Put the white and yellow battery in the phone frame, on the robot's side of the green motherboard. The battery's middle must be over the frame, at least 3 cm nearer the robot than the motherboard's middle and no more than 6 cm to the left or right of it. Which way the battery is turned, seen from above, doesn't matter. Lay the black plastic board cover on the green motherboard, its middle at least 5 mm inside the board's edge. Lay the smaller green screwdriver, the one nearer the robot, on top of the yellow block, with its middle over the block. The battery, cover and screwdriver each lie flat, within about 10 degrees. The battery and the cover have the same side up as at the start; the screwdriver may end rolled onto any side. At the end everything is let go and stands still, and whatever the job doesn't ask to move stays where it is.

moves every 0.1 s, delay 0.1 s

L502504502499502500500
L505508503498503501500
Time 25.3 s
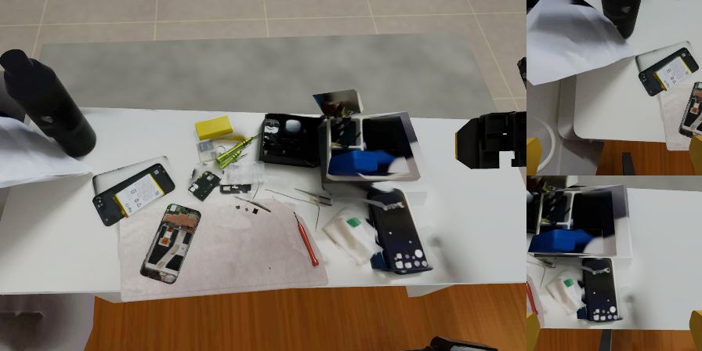C564 R582603314498588548600500506093 L404601300495587549600501507093

L511518508496508502500
L515527512494512503500
L519533517493516504491
L519536519493517505491
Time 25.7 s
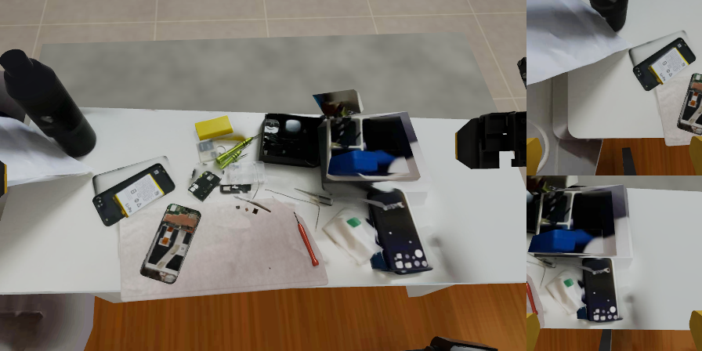C564 R582603314498588548600500506093 L408607301499589545600501500091

L517532518494516505495
L517531518495517505495
L518531519495517506495
L518531518494517506500
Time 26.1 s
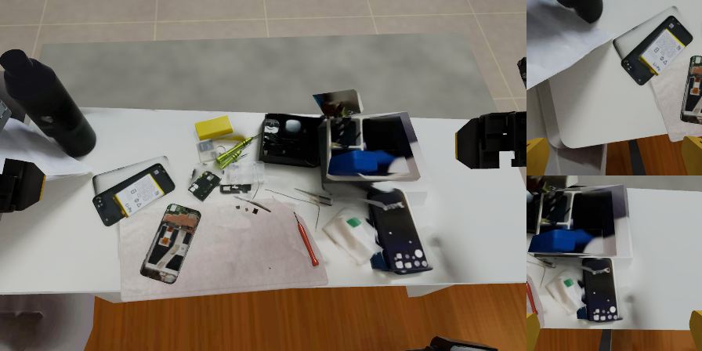C564 R582603314498588548600500506093 L414618306503593537599503483082

L519533518493518506494
L518535518493518505494
L517533516494517505500
L518535515493518505500
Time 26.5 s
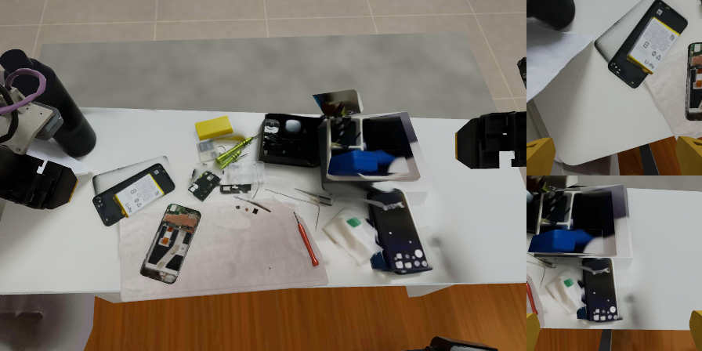C564 R582603314498588548600500506093 L421629311505596528594505466075

L519535515493518505500
L519534515493518505500
L519536514492518505494
L519537514492519505494
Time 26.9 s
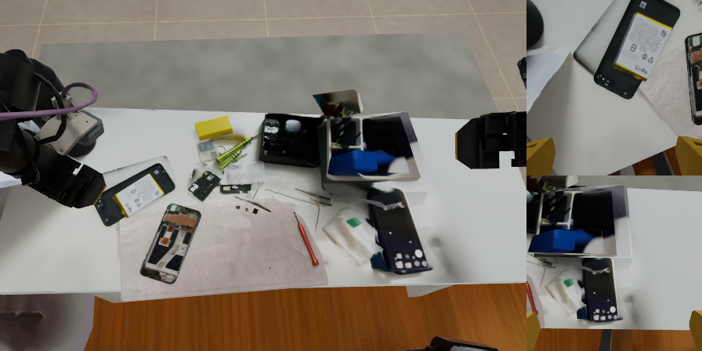C564 R582603314498588548600500506093 L427639316506598520587504451074

L519534513492518505500
L519533514493518504500
L519528516494518504500
L517524517495517504500
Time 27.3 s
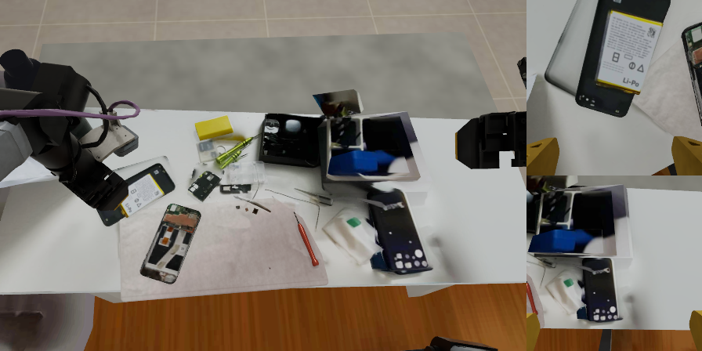C564 R582603314498588548600500506093 L433652319505600508578501437070

L513516513497513503500
L511513510497511503500
L509510507497510502500
L509510508497510502500
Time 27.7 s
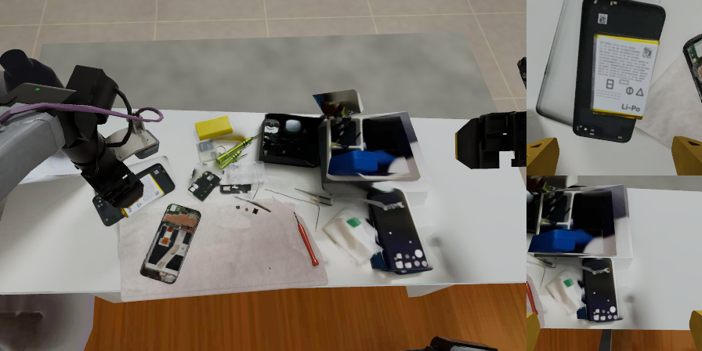C564 R582603314498588548600500506093 L437659323504600505570501428070

L508511505496509502500
L507509504496508502500
L506507503497507502500
L505506502497506502500
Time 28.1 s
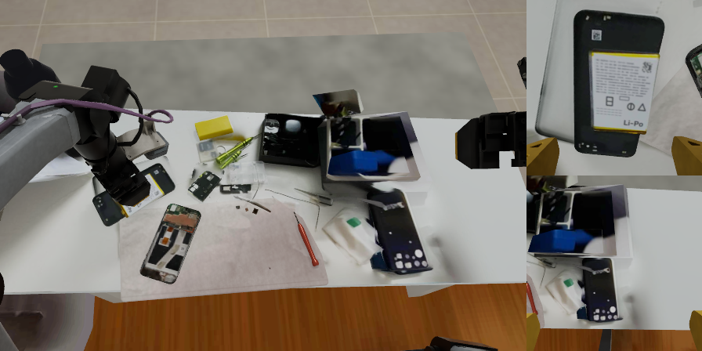C564 R582603314498588548600500506093 L439662326503600502565500424070

L505506502496506502500
L506507503496506502500
L505506501496506502500
L503504497496505502500
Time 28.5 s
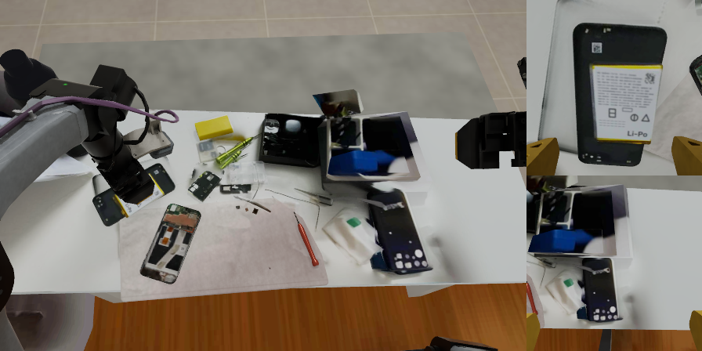C564 R582603314498588548600500506093 L441664327502600502562500422070

L502501496497504502500
L501500496497503501500
L501500496497503501500
L501500496497503501500
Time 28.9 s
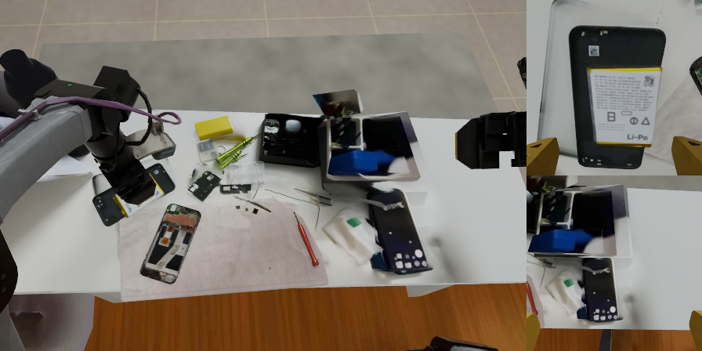C564 R582603314498588548600500506093 L441665327502600501561500421070

L501501496497502501500
L500501495497501501500
L499501495497501501500
L499501496
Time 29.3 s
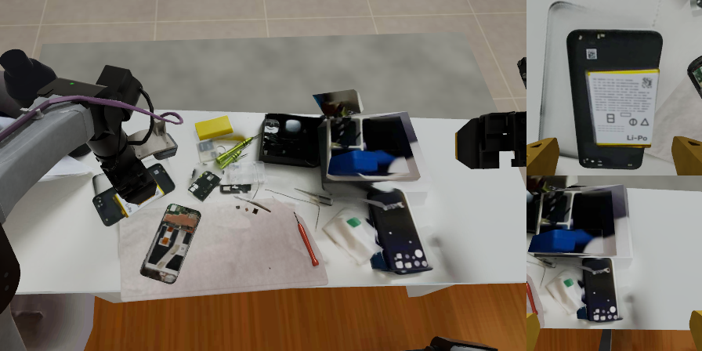C564 R582603314498588548600500506093 L442665327502600500559499420070

L499500498
hold
hold
hold
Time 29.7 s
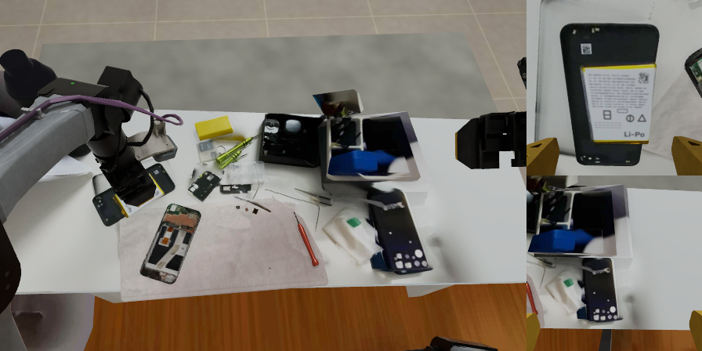C564 R582603314498588548600500506093 L441665326501600499559498419070

hold
L500503500
L500506499
L500513497
L500519496
L500524495
L501523498
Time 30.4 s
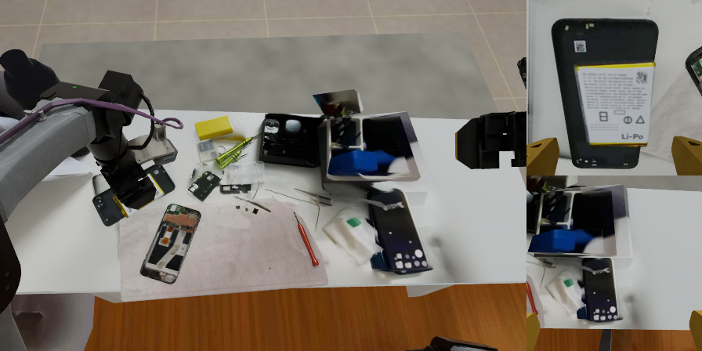C564 R582603314498588548600500506093 L441667325501600497559497419070

L501520500
L501518502
L501516502
L501516502
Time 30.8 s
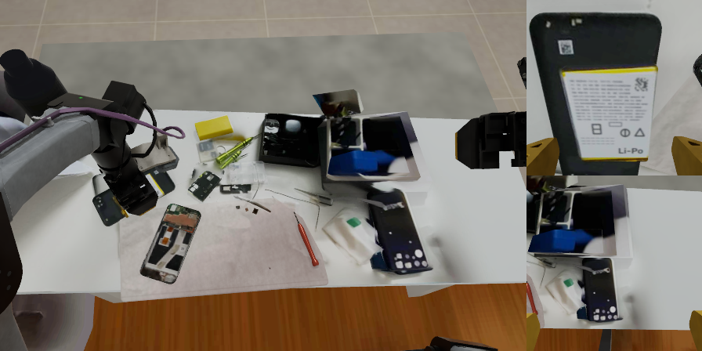C564 R582603314498588548600500506093 L441672324501600497559497419070

L501516501
L500515500
L500513500
L500510500
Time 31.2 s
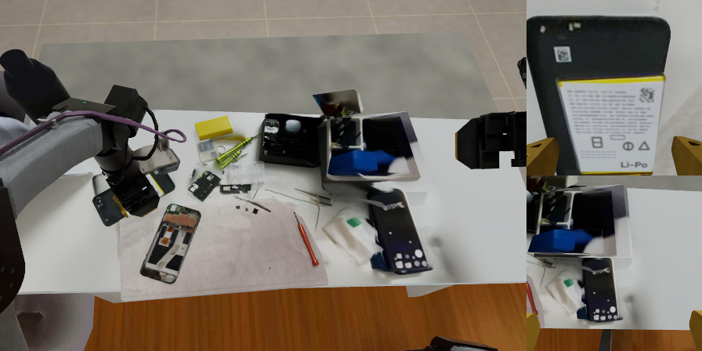C564 R582603314498588548600500506093 L441675325501600498559498419070

L500508500
L500508499
L500508499
L500506499
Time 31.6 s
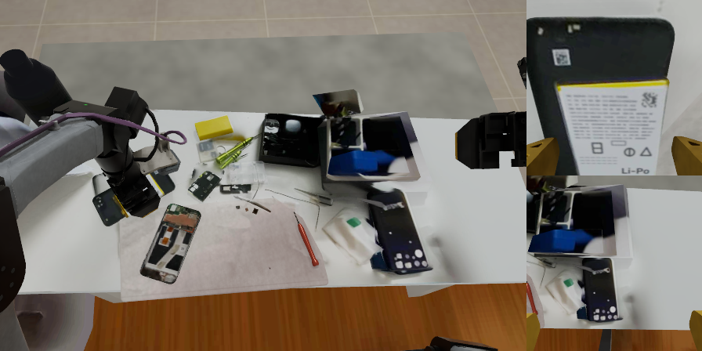C564 R582603314498588548600500506093 L441676325501600498559498419070

L501503501
L501502501
L500502501
hold
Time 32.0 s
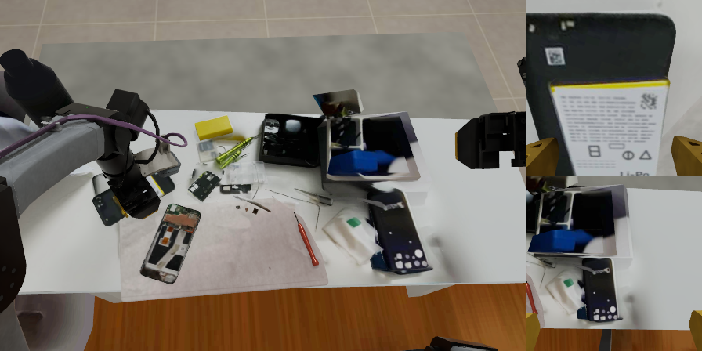C564 R582603314498588548600500506093 L441676324500600498559498419070

hold
L499502499
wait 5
L500502499500498500495
L499502499500498500495
L500501499499499500492
L501501498499499499492
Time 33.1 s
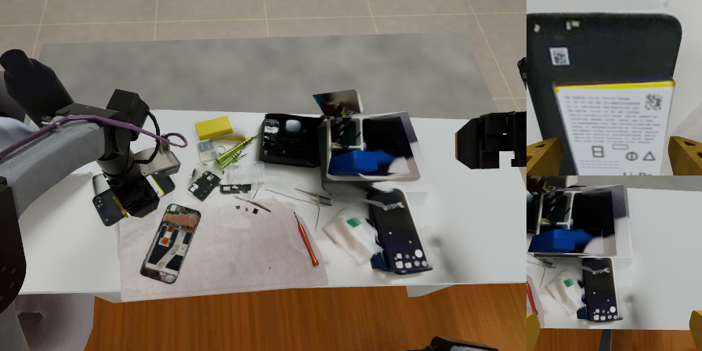C564 R582603314498588548600500506093 L441677325499600499559500419064

L501501498499499499492
L502501497499499498492
L502501497499499498492
L501501498499499498492
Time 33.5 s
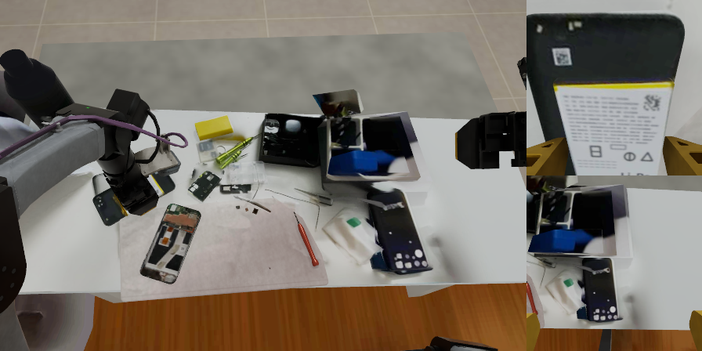C564 R582603314498588548600500506093 L441677325499600500559501419058

L501501497499499498495
L501501497499499498495
L501497497499499498506
L501494497
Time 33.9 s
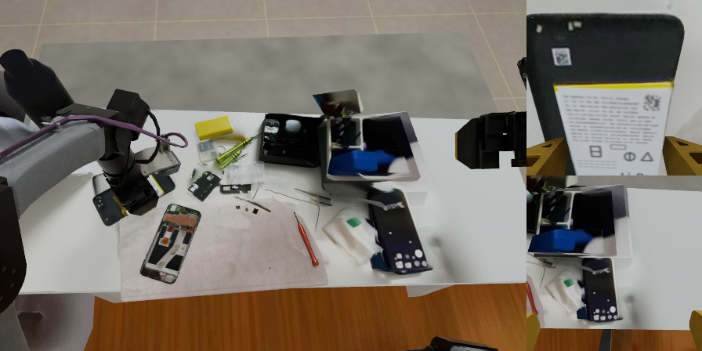C564 R582603314498588548600500506093 L441677325499600500559500419058

L502484497
L502474496499498498500
L505465491499494498500
L509456485499491498500
L516454477501485498500
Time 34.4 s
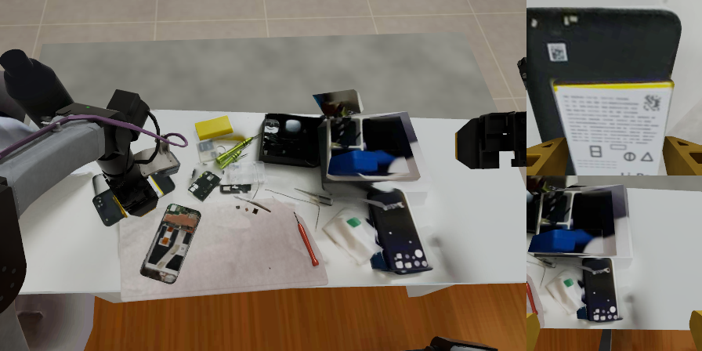C564 R582603314498588548600500506093 L441676323499600497560499420058

L522453471503481498500
L524460463503476498500
L523470457501472498500
L515478467500477498500
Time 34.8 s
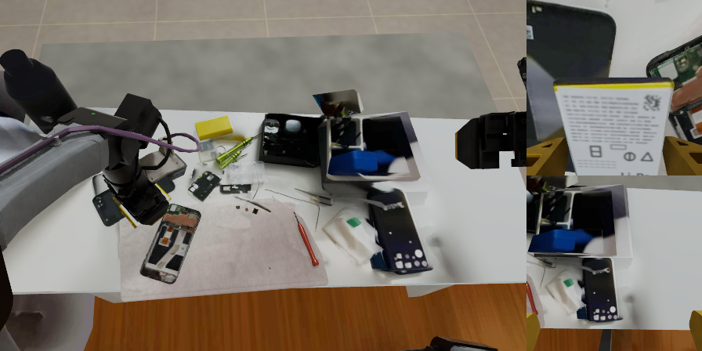C564 R582603314498588548600500506093 L448669315499600499572500430058

L516479469501476498500
L517478471502475498500
L516477475503478498500
L516479478504480498500
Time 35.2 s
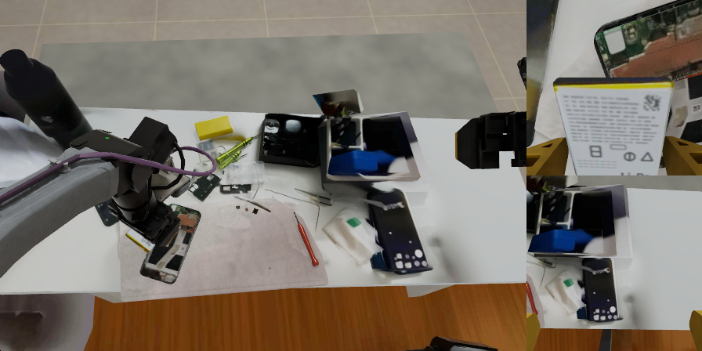C564 R582603314498588548600500506093 L453669304498600496585500447058

L513483482504480498500
L512486482504482498500
L510484491505487497500
L508485496505489497500
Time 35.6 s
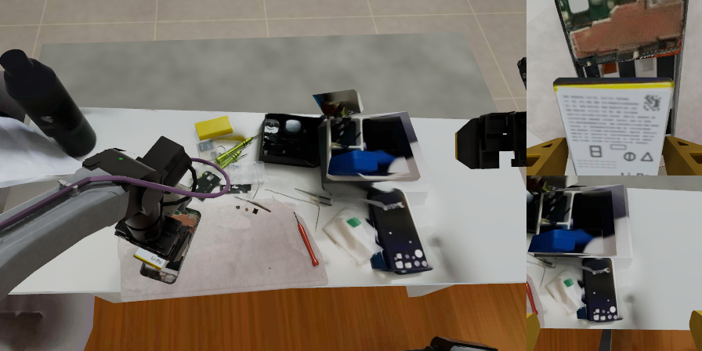C564 R582603314498588548600500506093 L456669297497600495592501460058

L507487499506491496500
L507489498505492497500
L508489498505494497500
L508486502505495496500
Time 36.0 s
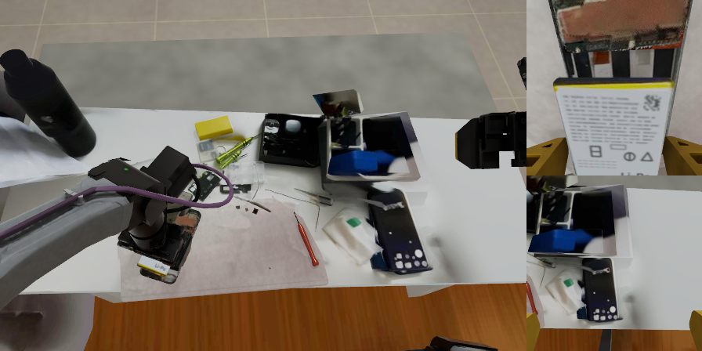C564 R582603314498588548600500506093 L457671294497600495595501467058

L506488503505496496500
L504489504505497496500
L504491503505498497500
L504489504505499497500
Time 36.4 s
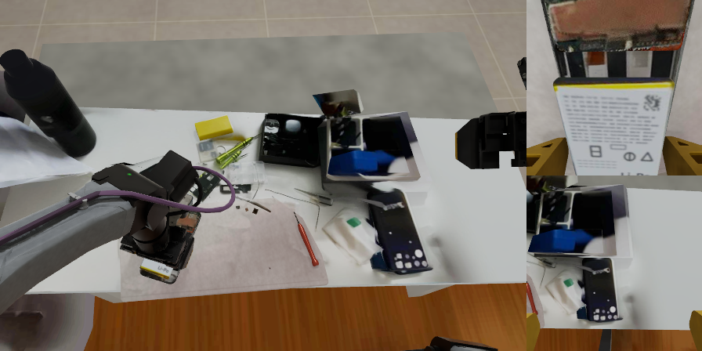C564 R582603314498588548600500506093 L458672294497600495595501470058

L505487505505499497500
L505486505504499497500
L504485505504499497500
L504485504504499497500
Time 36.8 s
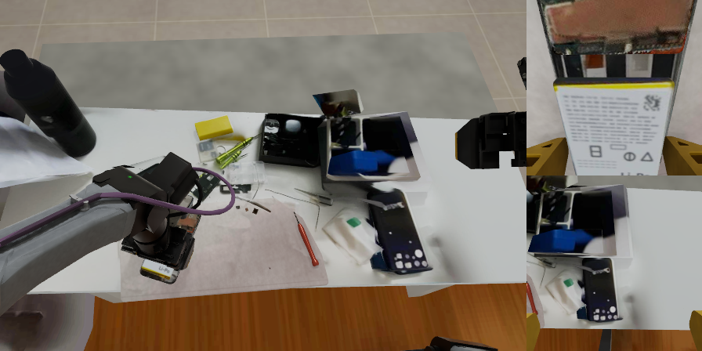C564 R582603314498588548600500506093 L458673294498600496596501470058

L504485504504499497500
L503486504504499497500
L503488503503500498500
L502492502
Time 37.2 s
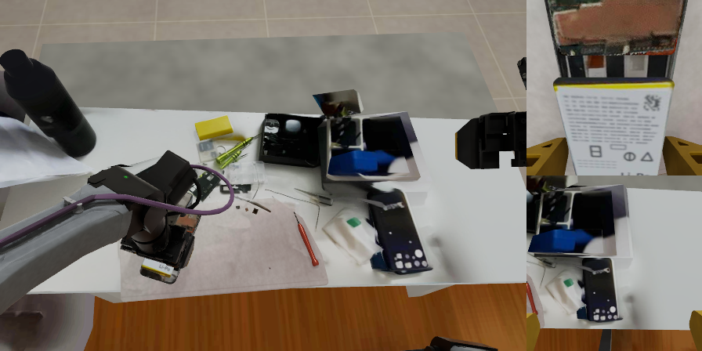C564 R582603314498588548600500506093 L459671295499600499596500471058

L501496501
L501497500
L501498500
hold
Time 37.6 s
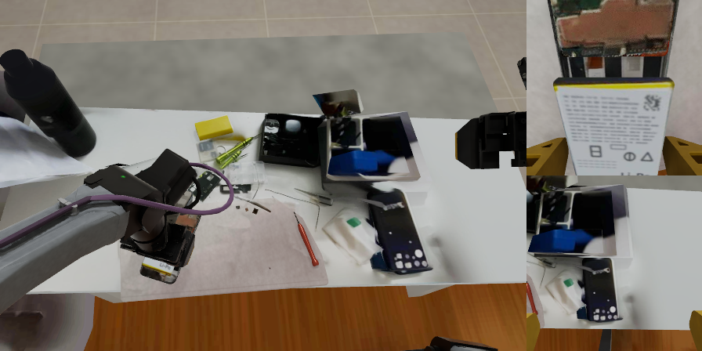C564 R582603314498588548600500506093 L459670295500600500596500471058

hold
hold
hold
hold
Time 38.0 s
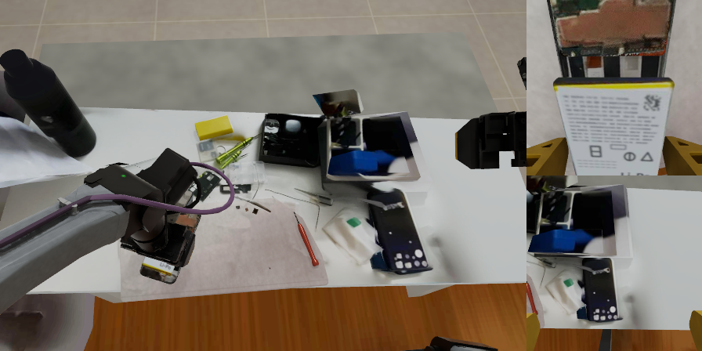C564 R582603314498588548600500506093 L459669295500600500596500471058

L500502501
L500504501
L500508502
L500512502
L500513502
L500516503
L500519502
L499522501
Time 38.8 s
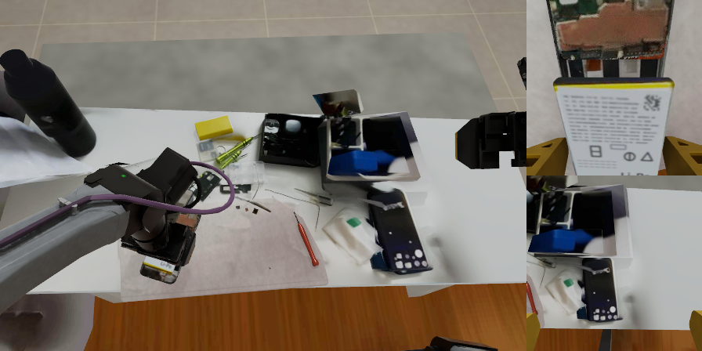C564 R582603314498588548600500506093 L460669296501600501596500471058

L498523499
L497524498497500501500
L497521497497500501500
L497519497
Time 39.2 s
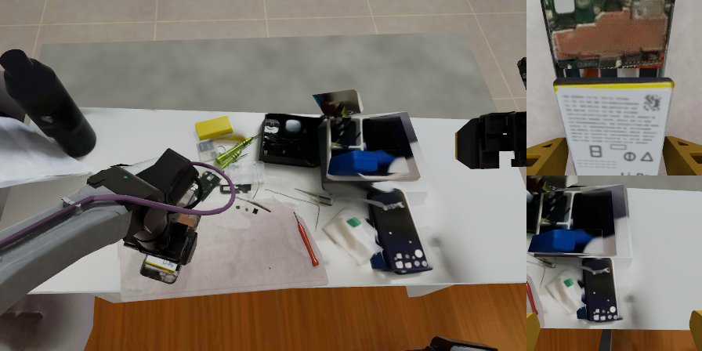C564 R582603314498588548600500506093 L460671296501600502596499471058

L496518497
L496518497497500502500
L495518497497500502500
L496515497
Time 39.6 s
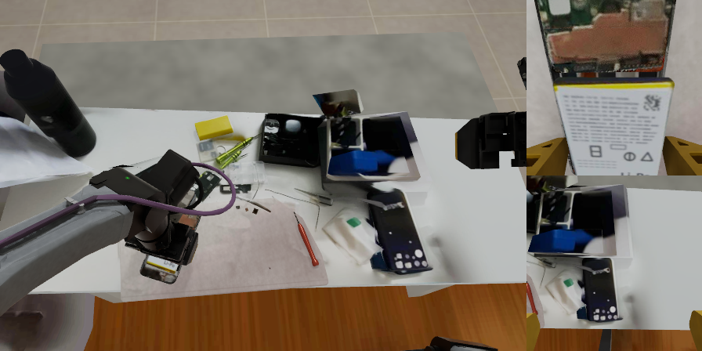C564 R582603314498588548600500506093 L460673296501600501596499471058

L498508499
L500502501
hold
hold
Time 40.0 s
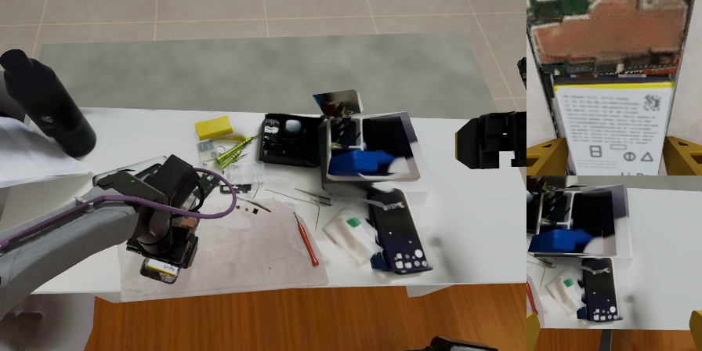C564 R582603314498588548600500506093 L460676295500600499596500471058

hold
hold
L499500499500500500514
L499500499500500500512
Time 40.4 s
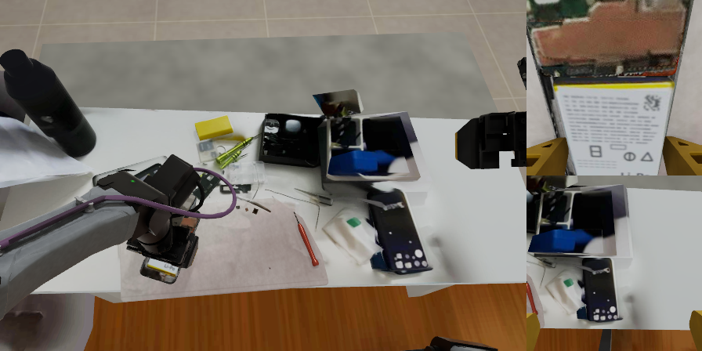C564 R582603314498588548600500506093 L460676296500600500596500471060

L499500499500500500507
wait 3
L500496500
L500492500
L501485502
L502477505500501500500
L506470516500504500500
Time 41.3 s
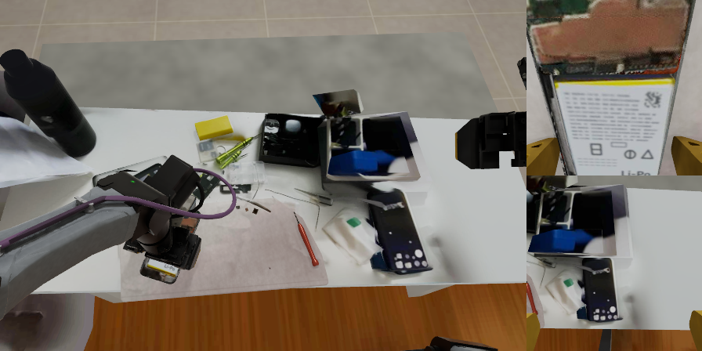C564 R582603314498588548600500506093 L460675295500600499596500471070

L511466527501507500500
L513473535500509500495
L512487534497511502495
L509496529495511503500
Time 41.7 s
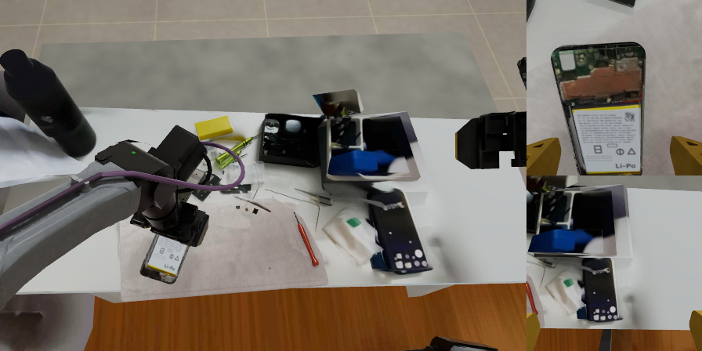C564 R582603314498588548600500506093 L465666306503600504594499465067

L510497529496512503495
L511495530497512502495
L511495530497512502500
L506496521497509502500
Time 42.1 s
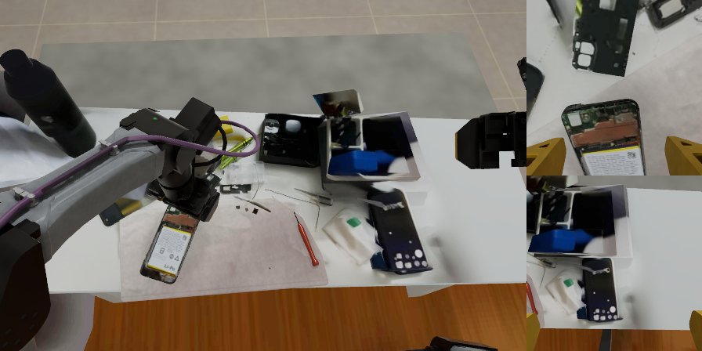C564 R582603314498588548600500506093 L469666317502600502589499455061

L503498515496508503500
L502498512496507503500
L504498513497506502500
L502498511497505502500
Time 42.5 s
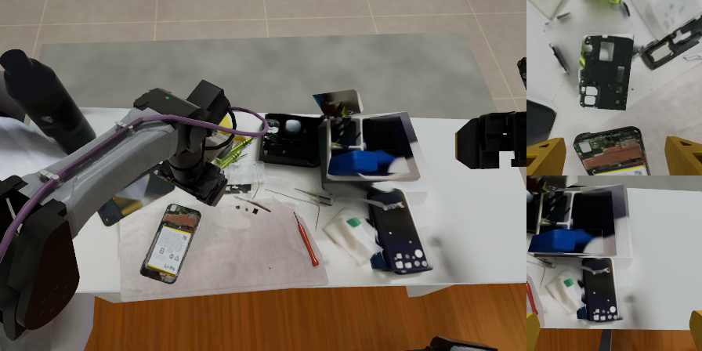C564 R582603314498588548600500506093 L472666324502600502586499448061

L500499508497504502500
L500499506497503502500
L500499506497503502500
L500499506497503502500
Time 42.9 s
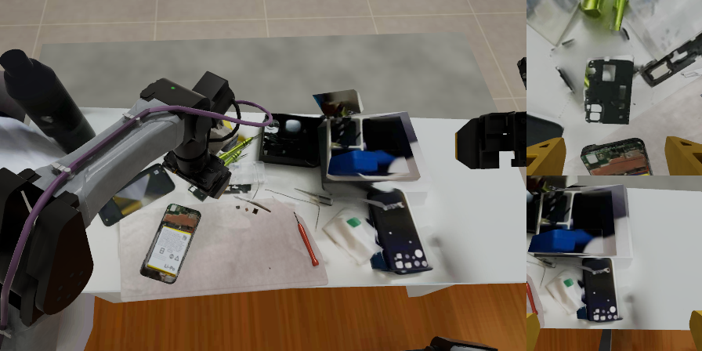C564 R582603314498588548600500506093 L474665328501600501584499445061

L500499507498503502500
L499500504498502502500
L498500501498501502500
L497500500497501502500
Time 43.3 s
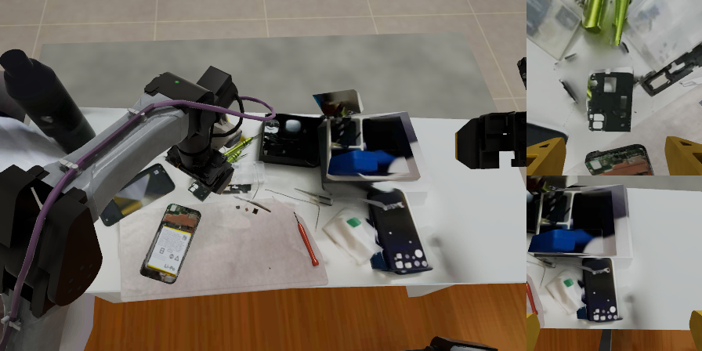C564 R582603314498588548600500506093 L475665330501600501582500443061

L497500500
L497500500
L497501499
L497501499
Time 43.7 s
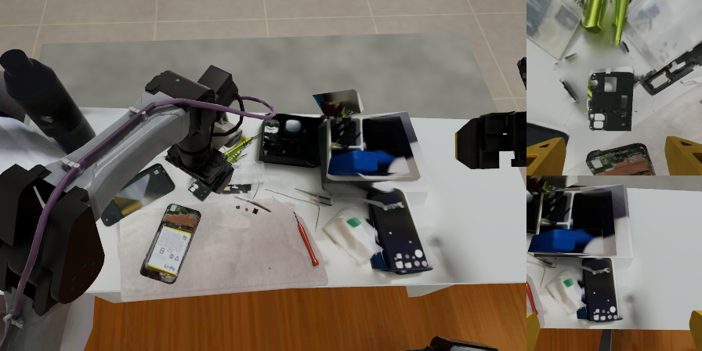C564 R582603314498588548600500506093 L475665330501600500582499443061

L498500500
hold
hold
hold
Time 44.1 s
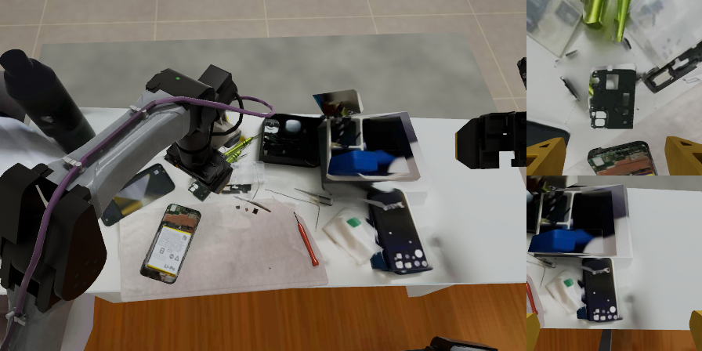C564 R582603314498588548600500506093 L474665330500600499582499443061

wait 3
L500503500
L500506500
L499513500
L498521500
L498520500
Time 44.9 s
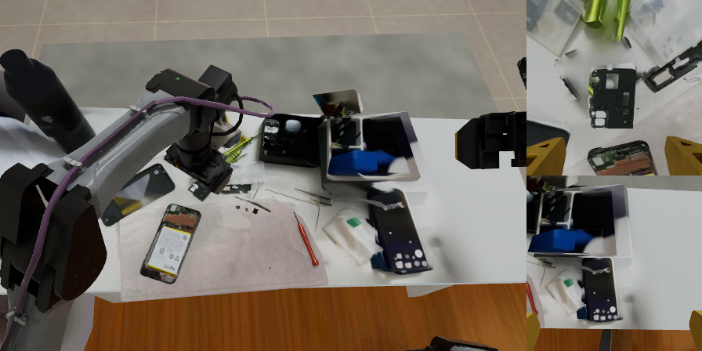C564 R582603314498588548600500506093 L474666330500600498582499443061

L499520501
L500518503503501498500
L500519503
L500516503
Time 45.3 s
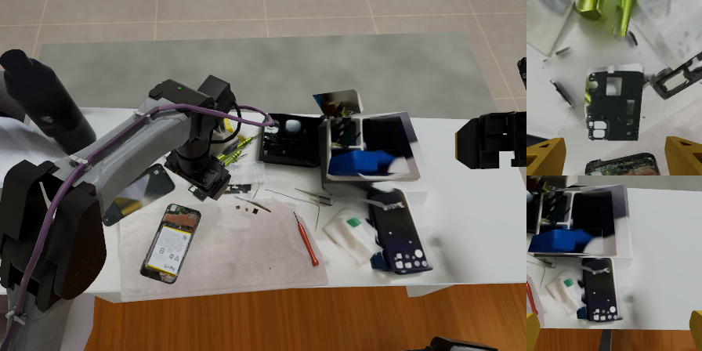C564 R582603314498588548600500506093 L473672329499600497582499442061

L502511506503500498500
L502511504503500499500
L502513503
L501514501
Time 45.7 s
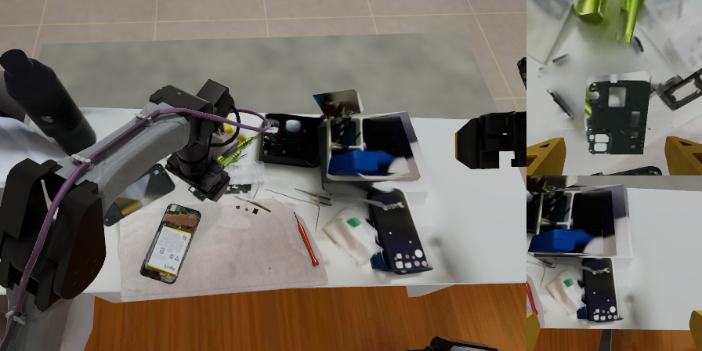C564 R582603314498588548600500506093 L473674329500600498581499442061

L501513501
L501511500
L501509500
L501508500
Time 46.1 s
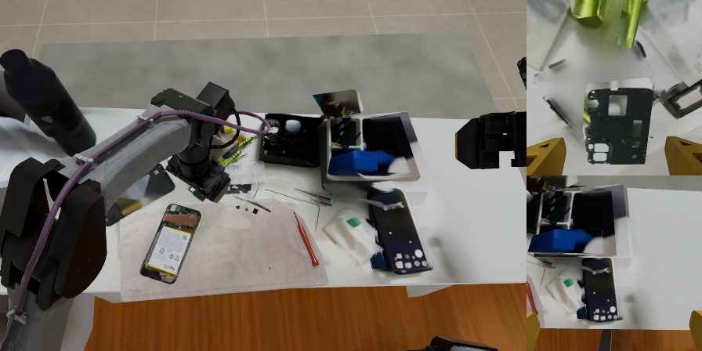C564 R582603314498588548600500506093 L473675330500600498581499442061

L501508500
L501508499
L501506499
L501504500
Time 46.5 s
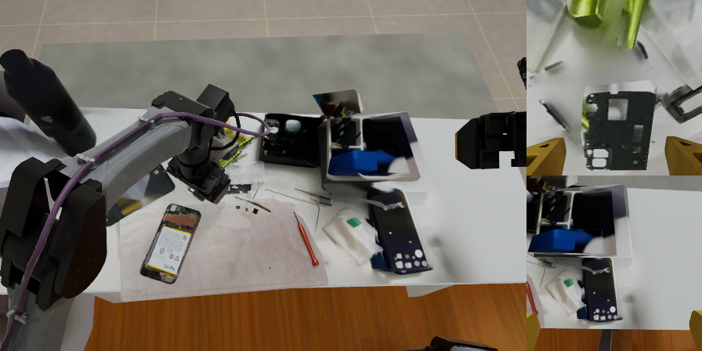C564 R582603314498588548600500506093 L473677329500600498581499442061

L502501501
hold
hold
hold
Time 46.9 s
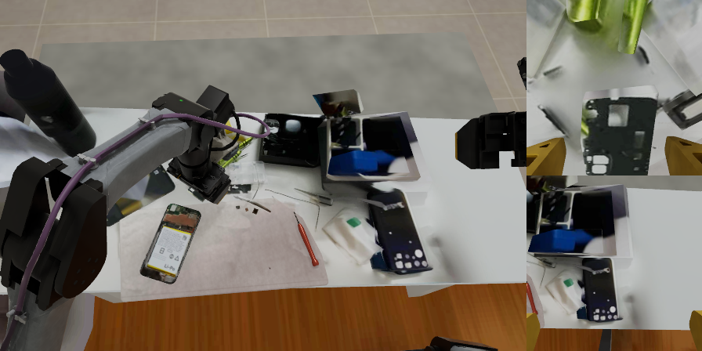C564 R582603314498588548600500506093 L473677330500600499581499442061

hold
L499500499499500500495
L499500499499500500495
L500500499499500500492
L500500499500500500492
L500500499500500500492
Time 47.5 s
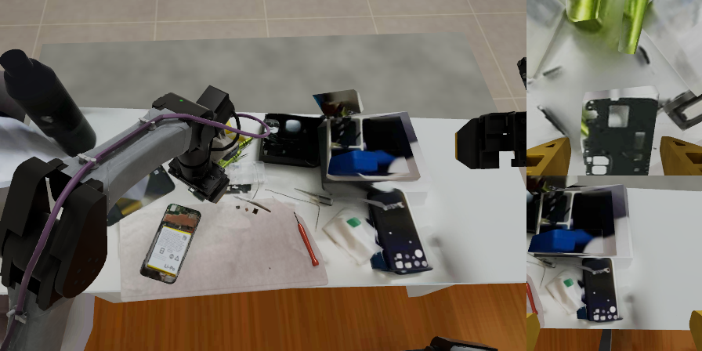C564 R582603314498588548600500506093 L473678330500600499581499442053

L499500499500500500492
L499500499500500500492
L500500499500500500492
L500500499500500500492
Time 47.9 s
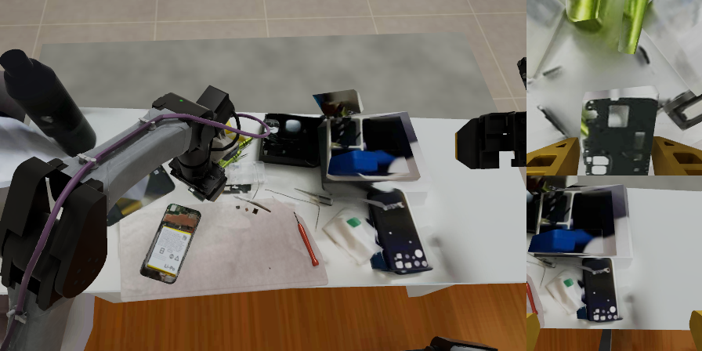C564 R582603314498588548600500506093 L473678330500600499581499442042

L500500499500500500492
L499500500500500500495
L499500499500500500495
L499496499500500500506
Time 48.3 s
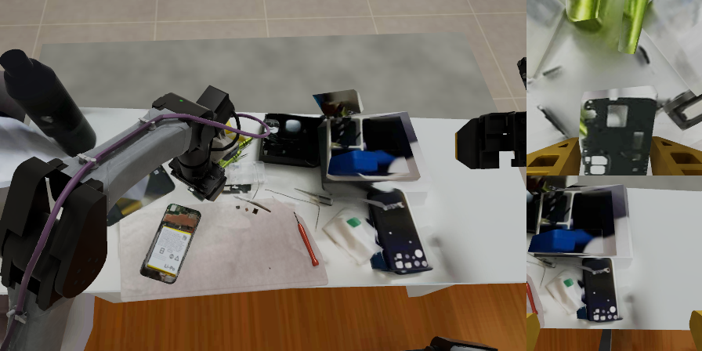C564 R582603314498588548600500506093 L473678330500600499581499442040

L500493499
L500483499
L500472499
L499462498500502500500
L499452500501504500500
L498452498502510499500
